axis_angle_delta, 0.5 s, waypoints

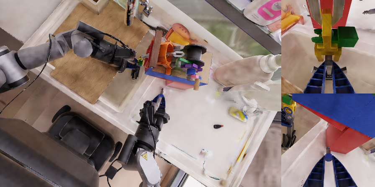R 390 -211 62, 89 11 -43, 33 -81 48, 16. L 468 -39 3, 34 -79 -51, -91 -41 2, 12. Camera 249 -71 743, 15 -8 -98, 56 -81 15

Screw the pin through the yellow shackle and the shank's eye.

right position: 0.7 12.0 0.2; rotation: -0.73 -0.61 0.29 24.5; gripper: 0.0
left rotation: -0.20 -0.97 -0.15 0.1; gripper: 0.0
